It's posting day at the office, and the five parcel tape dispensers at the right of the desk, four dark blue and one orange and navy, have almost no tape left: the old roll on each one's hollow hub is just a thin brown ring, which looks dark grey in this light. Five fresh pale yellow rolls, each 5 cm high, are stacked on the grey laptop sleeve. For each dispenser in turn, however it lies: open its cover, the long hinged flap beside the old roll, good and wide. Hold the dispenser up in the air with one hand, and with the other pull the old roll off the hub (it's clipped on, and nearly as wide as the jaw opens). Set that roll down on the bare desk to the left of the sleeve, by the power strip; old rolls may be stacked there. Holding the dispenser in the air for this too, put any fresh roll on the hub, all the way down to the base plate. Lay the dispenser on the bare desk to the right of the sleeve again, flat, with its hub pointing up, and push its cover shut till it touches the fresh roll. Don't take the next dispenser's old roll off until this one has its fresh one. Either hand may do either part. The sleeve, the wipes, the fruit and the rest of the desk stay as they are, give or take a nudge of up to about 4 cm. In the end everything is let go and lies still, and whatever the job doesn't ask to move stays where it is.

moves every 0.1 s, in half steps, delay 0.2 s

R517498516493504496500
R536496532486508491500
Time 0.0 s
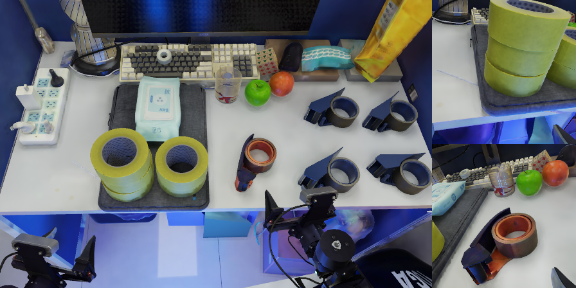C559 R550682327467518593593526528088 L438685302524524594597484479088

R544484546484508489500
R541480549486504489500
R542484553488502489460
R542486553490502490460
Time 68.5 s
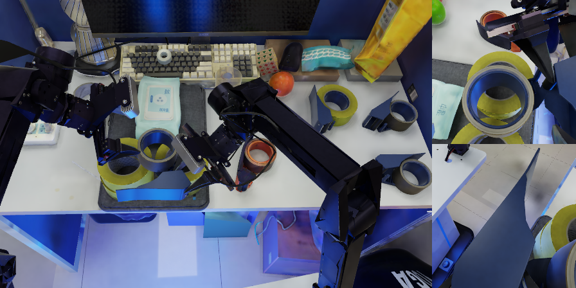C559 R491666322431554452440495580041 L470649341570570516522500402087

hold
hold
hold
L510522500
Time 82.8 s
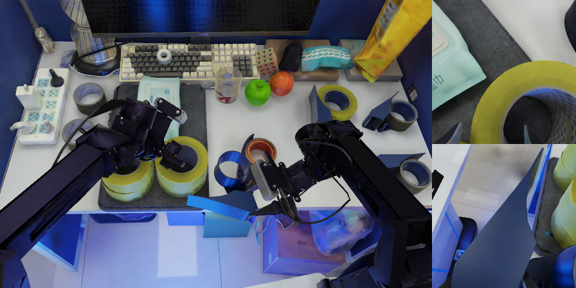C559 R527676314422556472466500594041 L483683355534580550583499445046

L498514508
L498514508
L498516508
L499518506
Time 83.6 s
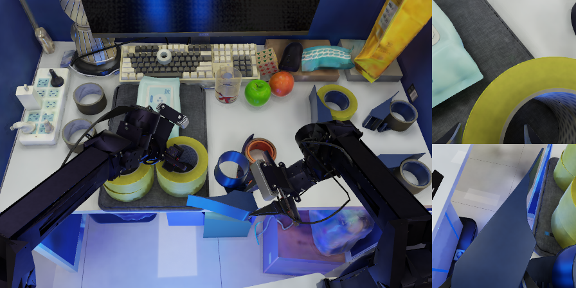C559 R527676314422556472466500594041 L484688356534580550584499445033

L495502503502498500473
L497502504502498500473
L497502504502498500473
L497502504
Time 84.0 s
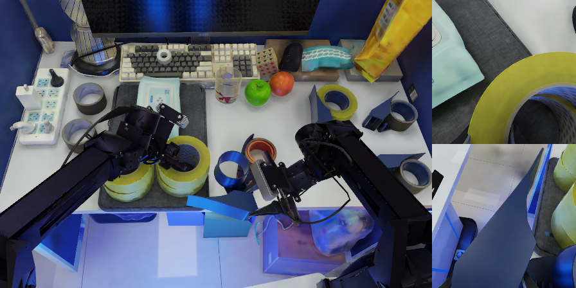C559 R527676314422556472466500594041 L484688356534580550584498445028

hold
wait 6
L497480504
L497458504
L498426498
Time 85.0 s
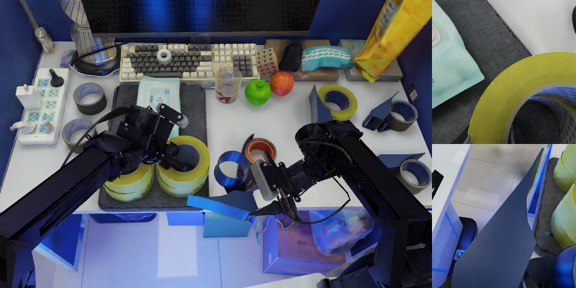C559 R527676314422556472466500594041 L484688356534580550584499446028

L505398495502502498490
L512376482505504497490
L513366468505506497490
L515372454503508496490
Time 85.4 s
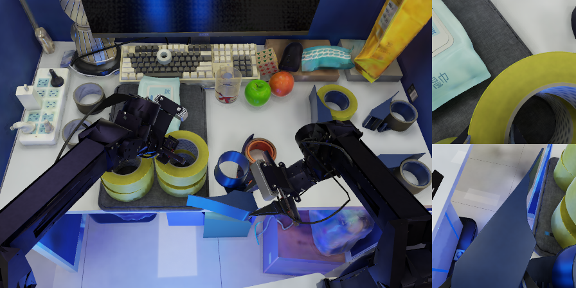C559 R527676314422556472466500594041 L483676355531582548584501446027

L517382448502510498490
L520408443500512500490
L524430440500512500490
L527456436500512502490
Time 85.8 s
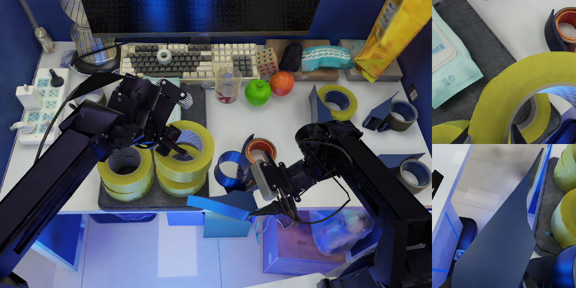C559 R527676314422556472466500594041 L486657346532583546581501441027

L528470440502510500490
L520474459505508497490
L517478469503504496490
L516480473503502496490
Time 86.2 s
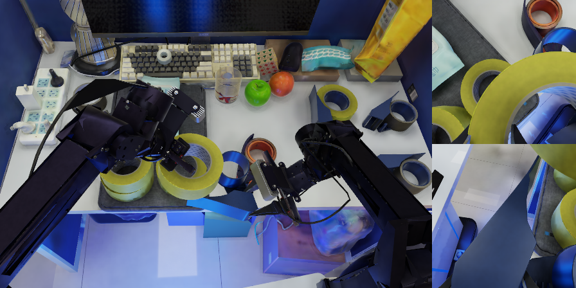C559 R527676314422556472466500594041 L491654335533585542576503435027

L516480473503502496490
L517480475503504495490
L512478482505502495490
L509478486505502495490
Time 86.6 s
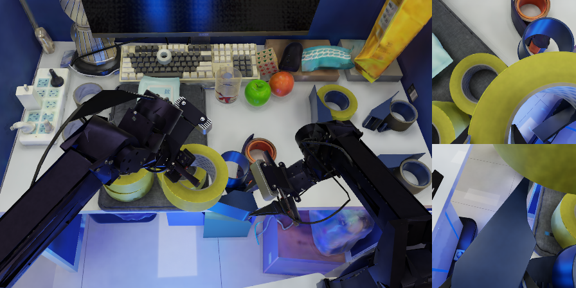C559 R527676314422556472466500594041 L493654330532585541574504433027

L511476488506500493490
L511478488504500493490
L513478488504502493490
L510476490503502495490
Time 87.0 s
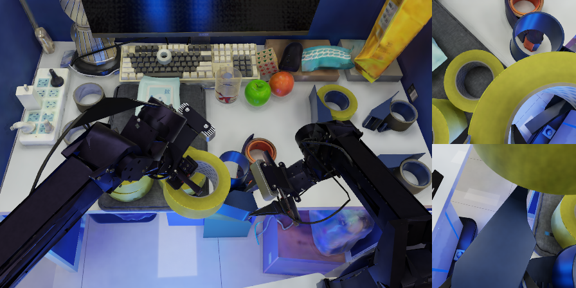C559 R527676314422556472466500594041 L494654327532586540574504432027

L507478493503500495490
L505478497506500493490
L504478501506498493490
L505476503506498493490
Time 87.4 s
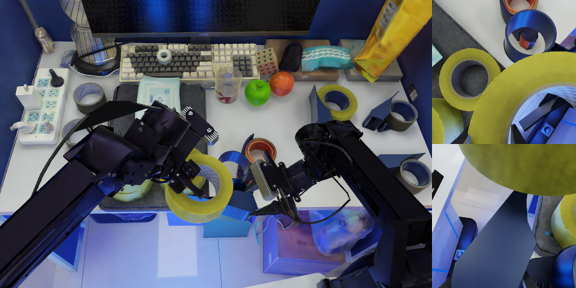C559 R527676314422556472466500594041 L495654326532586540573504432027

L505476503506500493490
L505476503506500493490
L506482501503500495490
L506486501
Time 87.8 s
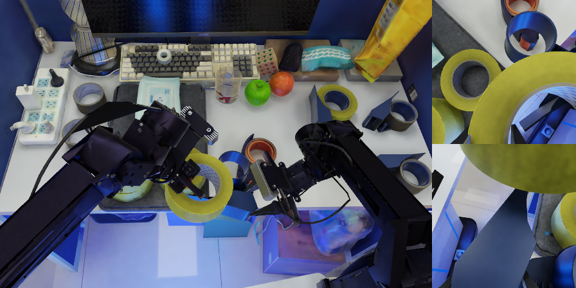C559 R527676314422556472466500594041 L495653326532585541573505432027

L504492499
hold
hold
hold
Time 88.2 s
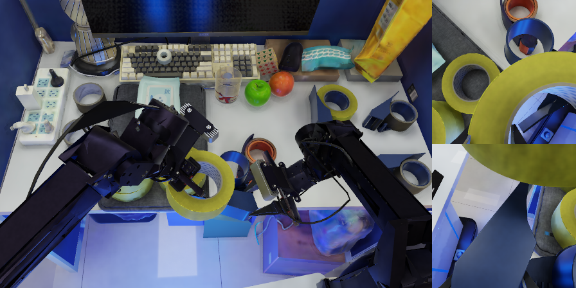C559 R527676314422556472466500594041 L495651326534584542573504432027

hold
L508508522499500494490
L518514542496498489490
L525522560495498487490
L525528566495496487490
L528528563493498484490
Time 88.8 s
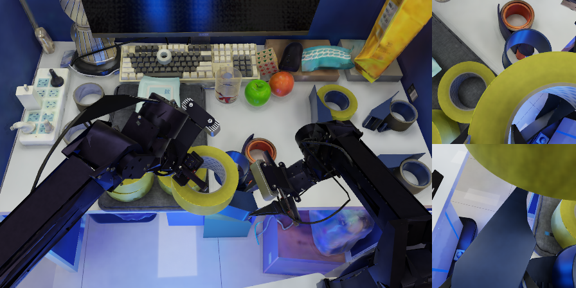C559 R527676314422556472466500594041 L498652332539583541574499433027

L528524563493498484490
L530524561493498484490
L528526561493498484490
L530532545493498484490
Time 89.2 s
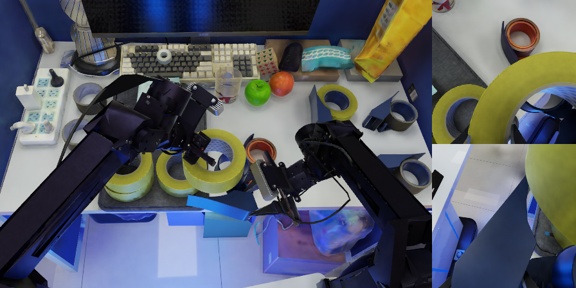C559 R527676314422556472466500594041 L503657344545580539575490435027

L531536531495500487490
L531538510496502491490
L529544498495502493490
L526540491
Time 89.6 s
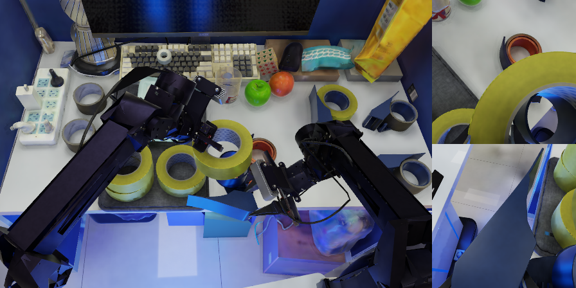C559 R527676314422556472466500594041 L508663351550578538575483436027

L524528491
L524512495
L522506494
L513502495
